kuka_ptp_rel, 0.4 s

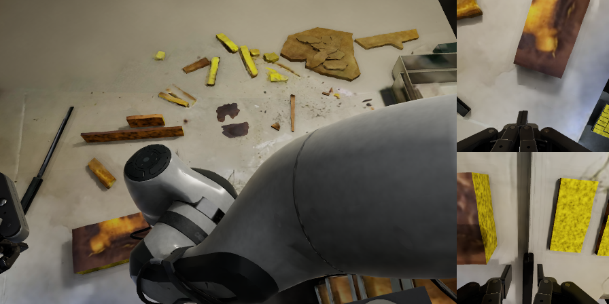R joints 34 16 19 -135 7 141 43, 259 93 51, -20 -2 -98, 6 -100 1, 36. L joints 28 -27 -10 -165 -6 137 92, 310 415 153, -2 -1 -100, -93 -37 2, 0. Camera 147 21 772, 43 -8 -90, -19 -98 0

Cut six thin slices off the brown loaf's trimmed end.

R: PTP_REL {A1 -5.42, A2 -13.01, A3 -3.70, A4 -10.04, A5 1.51, A6 -1.68, A7 -11.76}
R: GRIP(36.4)
L: PTP_REL {A1 -0.29, A2 0.29, A3 0.46, A4 0.23, A5 0.25, A6 -0.21, A7 0.06}
L: GRIP(0.4)
